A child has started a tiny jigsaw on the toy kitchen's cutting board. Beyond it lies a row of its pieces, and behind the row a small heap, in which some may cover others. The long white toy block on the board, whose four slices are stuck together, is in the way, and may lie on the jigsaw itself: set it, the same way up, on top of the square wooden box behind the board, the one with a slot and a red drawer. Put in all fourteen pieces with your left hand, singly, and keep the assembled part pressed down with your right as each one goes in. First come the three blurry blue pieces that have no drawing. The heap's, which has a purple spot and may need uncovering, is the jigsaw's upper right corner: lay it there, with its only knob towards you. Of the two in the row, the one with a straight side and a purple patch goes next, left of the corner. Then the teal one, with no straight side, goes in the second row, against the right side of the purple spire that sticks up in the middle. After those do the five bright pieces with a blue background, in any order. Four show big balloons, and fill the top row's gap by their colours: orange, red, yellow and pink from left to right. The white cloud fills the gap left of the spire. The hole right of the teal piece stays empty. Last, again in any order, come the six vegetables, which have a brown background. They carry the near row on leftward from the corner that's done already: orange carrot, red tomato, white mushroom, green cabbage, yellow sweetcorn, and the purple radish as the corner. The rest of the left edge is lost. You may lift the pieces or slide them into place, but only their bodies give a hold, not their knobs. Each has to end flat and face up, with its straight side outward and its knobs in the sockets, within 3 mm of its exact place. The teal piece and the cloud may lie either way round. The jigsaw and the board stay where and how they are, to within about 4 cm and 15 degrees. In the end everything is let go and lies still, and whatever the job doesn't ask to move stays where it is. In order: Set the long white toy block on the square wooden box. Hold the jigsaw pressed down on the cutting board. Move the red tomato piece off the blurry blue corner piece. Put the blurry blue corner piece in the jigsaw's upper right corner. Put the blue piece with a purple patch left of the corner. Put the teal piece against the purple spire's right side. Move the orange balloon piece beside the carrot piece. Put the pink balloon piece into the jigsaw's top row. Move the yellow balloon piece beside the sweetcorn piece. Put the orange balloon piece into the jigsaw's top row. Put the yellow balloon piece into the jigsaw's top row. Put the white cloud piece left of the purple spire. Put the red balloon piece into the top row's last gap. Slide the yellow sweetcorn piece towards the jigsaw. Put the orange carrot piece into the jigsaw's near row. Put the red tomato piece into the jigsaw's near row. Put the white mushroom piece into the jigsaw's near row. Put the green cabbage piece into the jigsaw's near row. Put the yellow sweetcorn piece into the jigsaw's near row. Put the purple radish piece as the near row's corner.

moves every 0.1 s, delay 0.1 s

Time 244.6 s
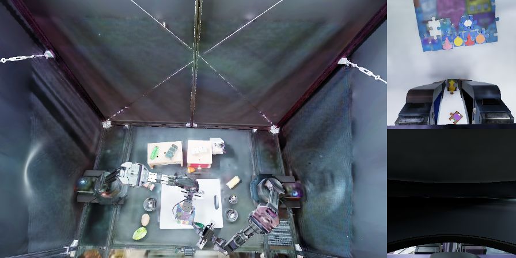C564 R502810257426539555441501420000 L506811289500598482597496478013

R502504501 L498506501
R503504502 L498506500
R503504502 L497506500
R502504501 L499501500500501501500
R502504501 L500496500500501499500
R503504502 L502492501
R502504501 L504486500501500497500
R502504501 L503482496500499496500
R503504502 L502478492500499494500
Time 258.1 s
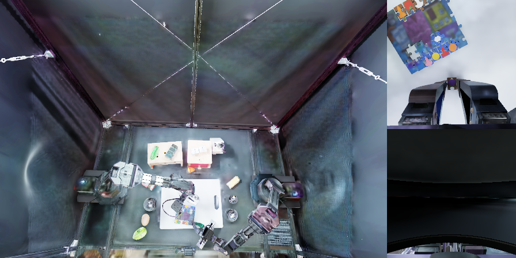C564 R502810257426539555441501420000 L498806282498599483587493450011

R503504502 L467493425496468498500
R502504501 L470498438497474499500
R502504501 L477503461498484500500
R503504502 L484505479499491501500
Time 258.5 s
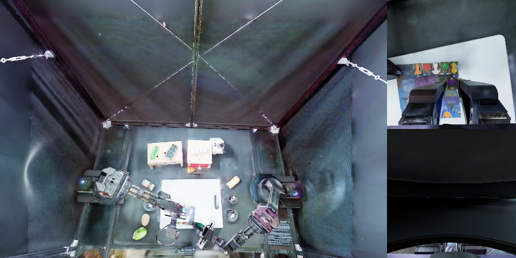C564 R502810257426539555441501420000 L486806258504598482599493488011

R503504502 L491503491500496501500
R502504501 L495502495
R503504502 L497501496499500500500
R503504502 L497501496
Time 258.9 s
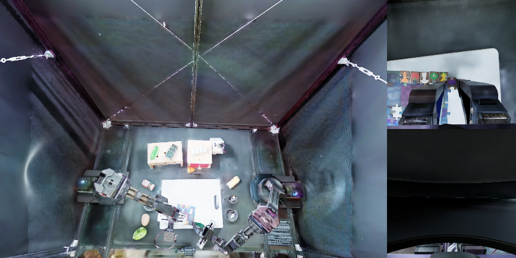C564 R502810257426539555441501420000 L483809256503599483600496494011

R502504501 L499500495
R502504501 L500499495
R503504502 L501498495
R503504502 L501498495
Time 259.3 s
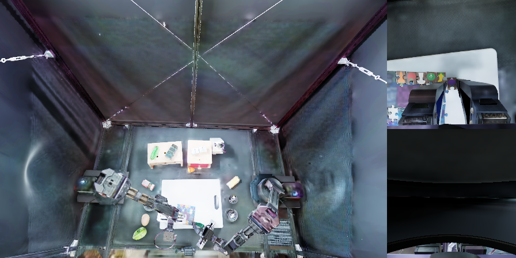C564 R502810257426539555441501420000 L482809256502599483600497495011

R502504501 L501498495
R502504501 L501498496
R503504502 L501498497
R503504502 L501498498
R502504501 L501498498
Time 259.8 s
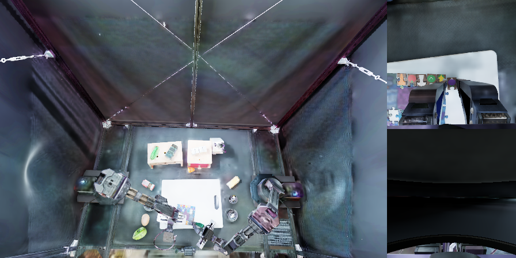C564 R502810257426539555441501420000 L482809256503598483600496494011

R502504501 L501498499
R503504502 L501498499
R503504502 L501498500
R502504501 L501498500
R502504501 L502498500
R503504502 L502499500
R502504501 L501498500
R502504501 L501498500
R503504502
R503504502
R502504501
R502504501 L501501500
R503504502 L500502500501500501500
R503504502 L500502500
R502504501 L500503500
R502504501 L499504500
R503504502 L498504500
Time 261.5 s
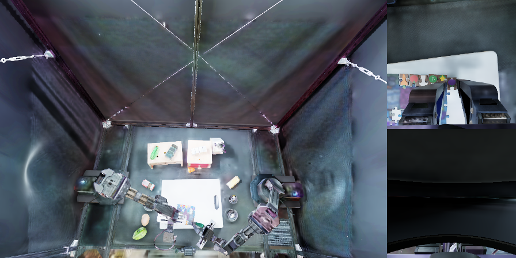C564 R502810257426539555441501420000 L482809255503598483600496494011

R503505501 L499504500
R502504501 L499504500
R503504502 L498504500
R503504502 L498504500
R502504501 L499503500
R502504501 L499503500
R503504502 L499502500
R503504502
R502504501
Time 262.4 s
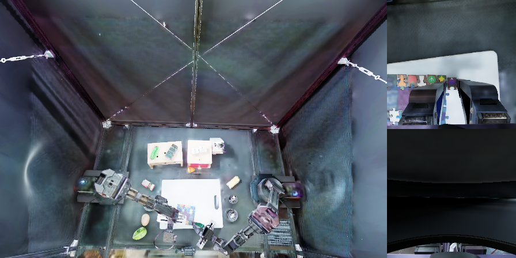C564 R502810257426539555441501420000 L482809255503599483600496493011

R502504501
R503504502
R503504502 L500500500500500500508
R502504501 L500500500500500500508
R502504501 L500500500500500500506
R503504502
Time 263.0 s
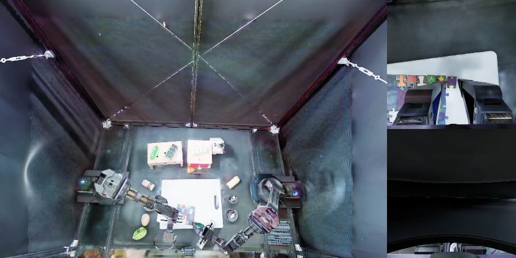C564 R502810257426539555441501420000 L482810255502599483600496493018

R503505501
R502504501
R503504502
R503504502
R502504501
R502504501 L501497500
R503504502 L503493499499500498500
R503504502 L502488500499500497500
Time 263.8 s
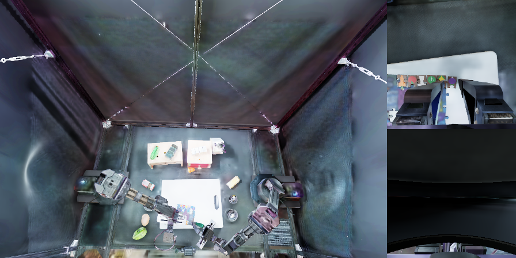C564 R502810257426539555441501420000 L482809255502599483600496493019

R502504501 L501484501498500496500
R502504501 L493481507498499496500
R503504502 L484484513499499497500
R503504502 L475490520500498499500
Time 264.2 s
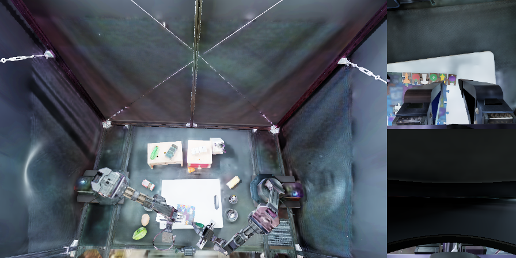C564 R502810257426539555441501420000 L481805256505598482600493494019

R502504501 L470495525501498501500
R502504501 L471499527501497502500
R503504502 L472502526501498503500
R503504502 L480502519
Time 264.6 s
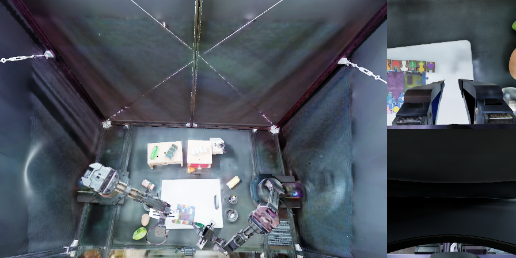C564 R502810257426539555441501420000 L472804262504598483600495496019

R502504501 L487501513
R502504501 L493500508
R503504502 L496500506
R503504502 L497500506
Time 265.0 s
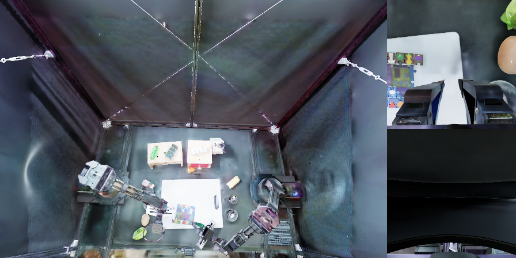C564 R502810257426539555441501420000 L468804265503598483600496496019

R502504501 L498500506
R502504501 L497500505
R503504502 L497501505
R503505501 L498500504
R502504501 L500500502
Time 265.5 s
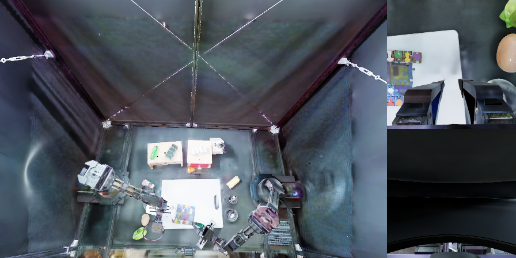C564 R502810257426539555441501420000 L468804266503598483600496496019

R503504502
R503504502
R502504501
R502504501 L501500500500497500481
R503504502 L503499500500495500481
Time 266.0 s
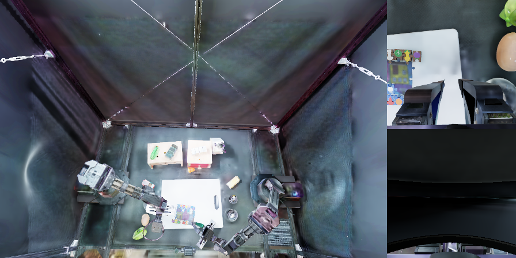C564 R502810257426539555441501420000 L468804266503598483600496497013

R503504502 L510497501502486499492
R502504501 L516495502503477498500
R502504501 L530491502503465497500
R503504502 L539489501503456497500
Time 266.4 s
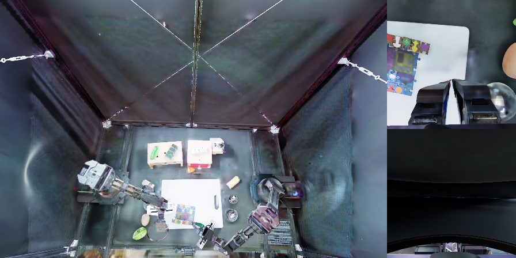C564 R502810257426539555441501420000 L471803268507599487598496519000

R503504502 L543494502504448501500
R502504501 L545499503504443504500
R502504501 L542503504503445507500
R503504502 L541504506503448507500
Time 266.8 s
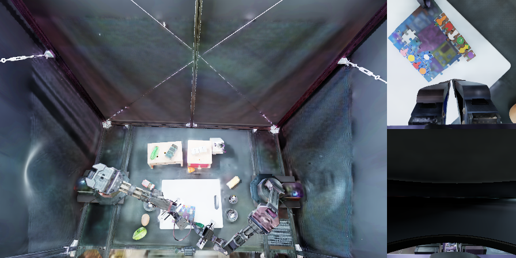C564 R502810257426539555441501420000 L484801269509600498564496577000

R503504502 L533504507502457506500
R502504501 L527504505501466505500
R502504501 L515507504501480504500
R503505501 L506510503501489504500
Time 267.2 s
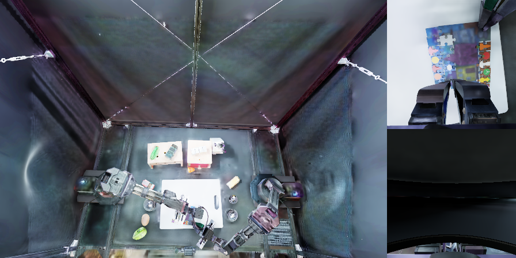C564 R502810257426539555441501420000 L494804271500600503518497598000

R503504502 L501509502501495503500
R503504502 L500508502501498502500
R502504501 L500506501
R502504501 L500506502501499501500
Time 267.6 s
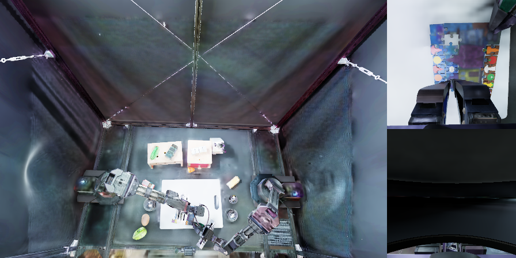C564 R502810257426539555441501420000 L494807272496600504512497599000

R503504502 L500505502
R503504502 L500504501
R502504501 L500503502
R502504501 L500502502
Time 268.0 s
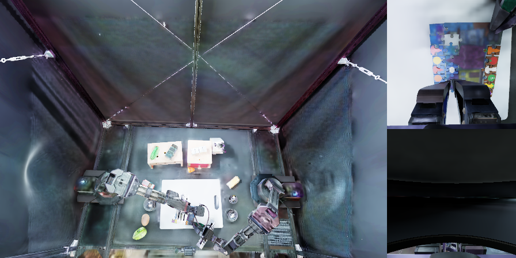C564 R502810257426539555441501420000 L493807272495600504511497599000

R503504502 L501502501
R503504502 L501502501
R502504501 L500502501
R502504501
R503504502
R503504502
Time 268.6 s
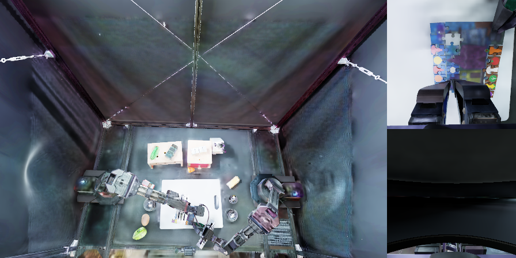C564 R502810257426539555441501420000 L493808272495600504511496599000

R502504501 L500502501
R502504501 L500505500500501501500
R503504502 L499505501
R503504502 L499504501501500501500
R502504501 L499502500
R503504502 L499502500
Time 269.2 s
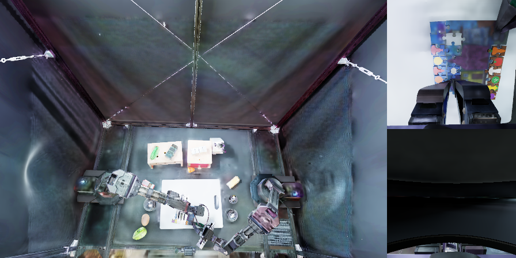C564 R502810257426539555441501420000 L493810273494600505511496599000

R503504502
R503504502
R502504501
R502504501
R503504502
R503504502
R503504502
R502504501
R502504501 L501500499
R503505501 L502500499
R503504502 L504500499499500499500
R503504502 L505499499
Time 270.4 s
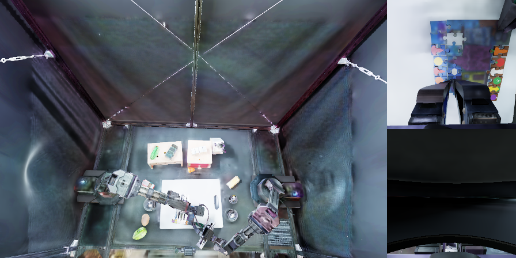C564 R502810257426539555441501420000 L493810273493600505511495599000

R502504501 L505499498499500498500
R502504501 L505499499
R503504502 L505499499
R503504502 L504499499
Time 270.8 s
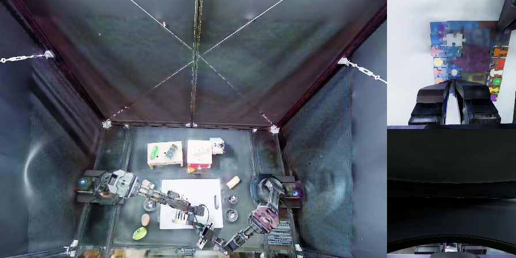C564 R502810257426539555441501420000 L493811273494600505511496599000

R502504501 L502499499
R502504501 L501498499
R503504502 L502496499
R503504502 L502493499
R502504501 L504489499499500498500
R502504501 L504486498499500497500
R503504502 L506483498499500496500
R503504502 L506481498499501495500
R502504501 L506484498499501496500
R502504501 L505487498499501497500
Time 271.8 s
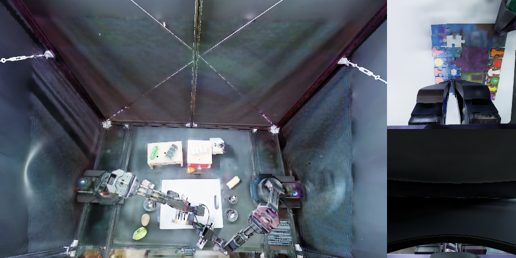C564 R502810257426539555441501420000 L494809273496600505510496599000

R503504502 L504489499
R503504502 L503489498
R502504501 L504489498
R502504501 L504490498
R503504502 L504491498
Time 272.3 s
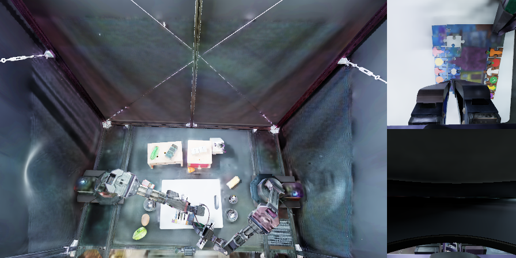C564 R502810257426539555441501420000 L494807273496600504510496599000

R503504502 L503494499
R503504502 L502496500
R502504501
R502504501
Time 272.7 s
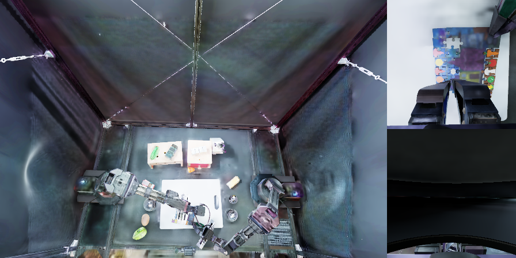C564 R502810257426539555441501420000 L495806272498600504511496599000

R503504502
R503504502
R502504501 L497500501500497499525
R503504502 L495500502500495499525
R502504501 L486501509500484497518
R502504501 L476502514500475495500
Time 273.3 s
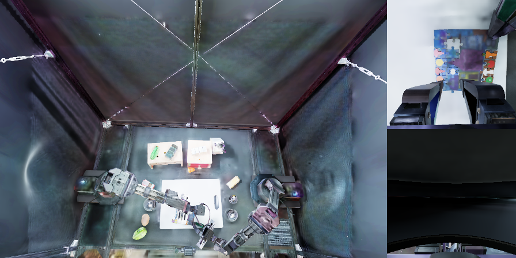C564 R502810257426539555441501420000 L495804273500600503506497600023

R503504502 L467502520501466493500
R503504502 L462503525502461492500
R502504501 L462506525503463493500
R502504501 L465508523504467495500
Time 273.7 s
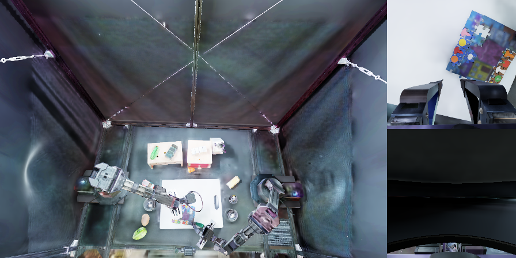C564 R502810257426539555441501420000 L485803279509599506463498593024

R503504502 L474508516503479498500
R503504502 L481508510503488500500
R503504502 L488508505502495501500
R503504502 L491509503
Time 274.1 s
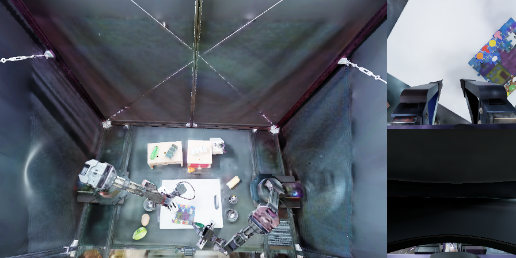C564 R502810257426539555441501420000 L478802284512599511439498579024

R502504501 L492509502
R503504502 L493509502501500503500
R503504502 L493509502501500503500
R502504501 L493509502501500503500
R502504501 L494508502
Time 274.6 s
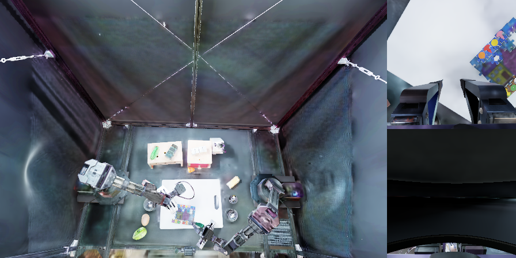C564 R502810257426539555441501420000 L477803284512599512439498579024

R503504502 L496507501
R503504502 L498505500
R502504501 L499503501
R502504501
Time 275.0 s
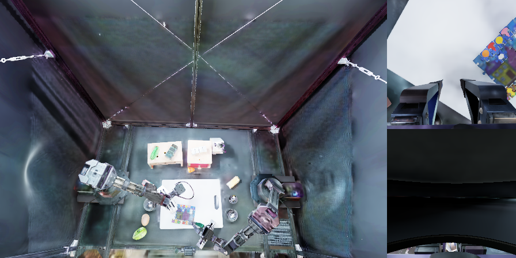C564 R502810257426539555441501420000 L476804285510599512439497579024

R503504502
R503504502
R502500501
R500495499499500501500
R499490498498501502500
R499485497497501502500
R507475496498500501525
R516467494501500499525
R520468491501500499517
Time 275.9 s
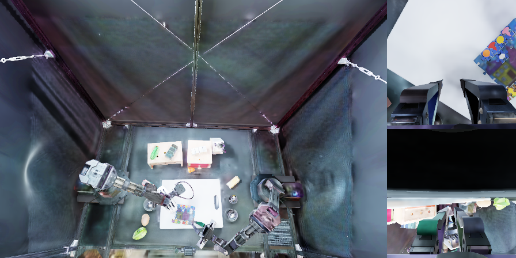C564 R504806257428540556439502420022 L476804285510599512439496579024

R521472487
R514480490
R508487494
R504491497
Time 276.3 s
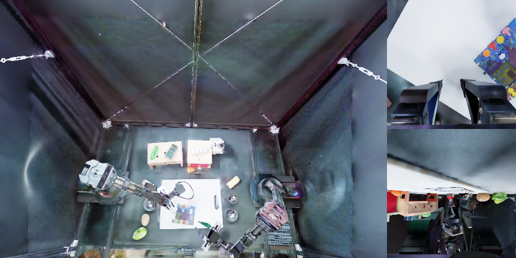C564 R508801254428541556440503420024 L476804285510599512439496579024

R502492497
R502491497
R502492497
R502494497
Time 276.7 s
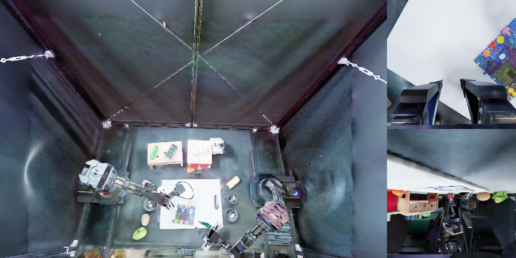C564 R508800254428540556439503421024 L476804285510599512439496579024

R501496498
hold
hold
hold
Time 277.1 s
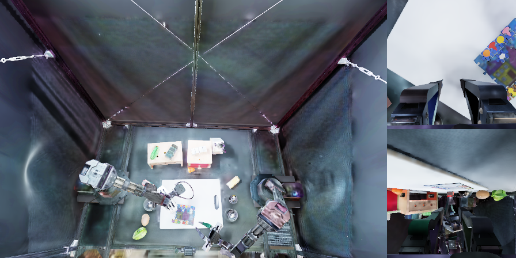C564 R509798254427540556440502420024 L476804285510599512439496579024

hold
hold
hold
hold
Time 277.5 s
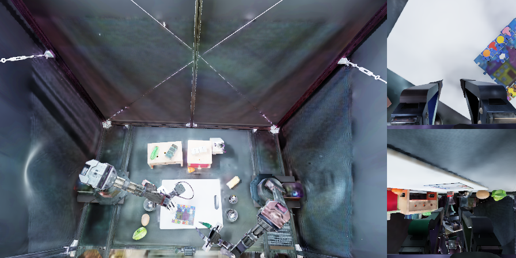C564 R509798254427540556440502420024 L476804285510599512439496579024

hold
hold
hold
hold
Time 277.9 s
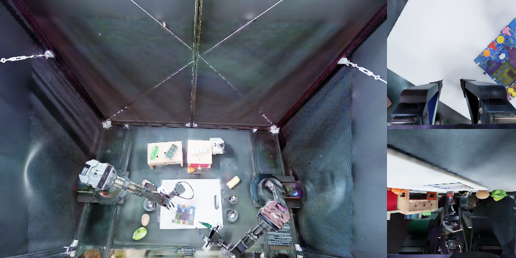C564 R509798254427540556440502420024 L476804285510599512439496579024

hold
hold
hold
hold
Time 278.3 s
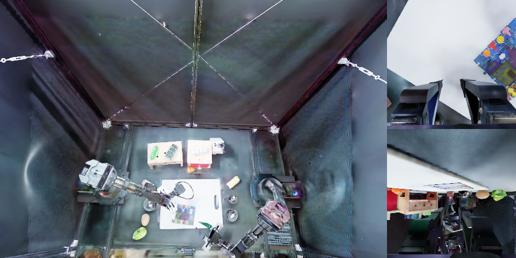C564 R509798254427540556440502420024 L476804285510599512439496579024

done
